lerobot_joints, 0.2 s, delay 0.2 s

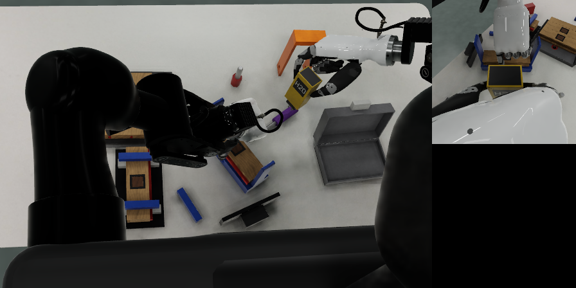R joints 79 -32 -23 59 -61 9 38, 430 -124 173, -45 62 -65, 81 59 0, 39, tips -36 116 223, -29 171 204, -40 120 159, -60 125 150, -80 130 142. L joints -89 4 32 -86 87 -5 18, 352 -2 56, -17 1 -99, 54 -83 -10, 76, tips 35 97 227, 26 189 204, 41 123 159, 61 128 151, 82 134 144. Camera 5 181 879, 39 -16 -91, -6 -99 14
{"right_j1.pos": 79.0, "right_j2.pos": -31.8, "right_j3.pos": -22.8, "right_j4.pos": 58.6, "right_j5.pos": -61.1, "right_j6.pos": 9.0, "right_j7.pos": 38.3, "right_grip.pos": 41, "right_thumb_x.pos": -36.0, "right_thumb_y.pos": 116.3, "right_thumb_z.pos": 222.7, "right_index_x.pos": -29.5, "right_index_y.pos": 171.1, "right_index_z.pos": 204.4, "right_middle_x.pos": -39.6, "right_middle_y.pos": 120.0, "right_middle_z.pos": 158.6, "right_ring_x.pos": -60.1, "right_ring_y.pos": 125.1, "right_ring_z.pos": 150.1, "right_little_x.pos": -80.3, "right_little_y.pos": 130.0, "right_little_z.pos": 142.2, "left_j1.pos": -89.5, "left_j2.pos": 3.7, "left_j3.pos": 32.0, "left_j4.pos": -86.4, "left_j5.pos": 86.8, "left_j6.pos": -5.4, "left_j7.pos": 18.0, "left_grip.pos": 82, "left_thumb_x.pos": 35.0, "left_thumb_y.pos": 97.1, "left_thumb_z.pos": 226.7, "left_index_x.pos": 26.0, "left_index_y.pos": 188.5, "left_index_z.pos": 203.6, "left_middle_x.pos": 40.9, "left_middle_y.pos": 122.6, "left_middle_z.pos": 159.0, "left_ring_x.pos": 61.3, "left_ring_y.pos": 127.7, "left_ring_z.pos": 150.8, "left_little_x.pos": 81.6, "left_little_y.pos": 134.4, "left_little_z.pos": 144.4}

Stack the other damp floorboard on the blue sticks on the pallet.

{"right_j1.pos": 79.0, "right_j2.pos": -31.8, "right_j3.pos": -22.8, "right_j4.pos": 58.6, "right_j5.pos": -61.1, "right_j6.pos": 9.0, "right_j7.pos": 38.3, "right_grip.pos": 0, "right_thumb_x.pos": -36.0, "right_thumb_y.pos": 115.7, "right_thumb_z.pos": 222.9, "right_index_x.pos": -29.5, "right_index_y.pos": 170.8, "right_index_z.pos": 204.4, "right_middle_x.pos": -39.5, "right_middle_y.pos": 120.0, "right_middle_z.pos": 158.6, "right_ring_x.pos": -60.1, "right_ring_y.pos": 125.1, "right_ring_z.pos": 150.1, "right_little_x.pos": -80.2, "right_little_y.pos": 129.9, "right_little_z.pos": 142.1, "left_j1.pos": -84.8, "left_j2.pos": 3.3, "left_j3.pos": 30.1, "left_j4.pos": -83.9, "left_j5.pos": 90.5, "left_j6.pos": -6.8, "left_j7.pos": 18.2, "left_grip.pos": 78, "left_thumb_x.pos": 35.0, "left_thumb_y.pos": 97.4, "left_thumb_z.pos": 226.7, "left_index_x.pos": 26.0, "left_index_y.pos": 188.5, "left_index_z.pos": 203.6, "left_middle_x.pos": 40.9, "left_middle_y.pos": 122.6, "left_middle_z.pos": 159.0, "left_ring_x.pos": 61.3, "left_ring_y.pos": 127.7, "left_ring_z.pos": 150.8, "left_little_x.pos": 81.6, "left_little_y.pos": 134.4, "left_little_z.pos": 144.4}
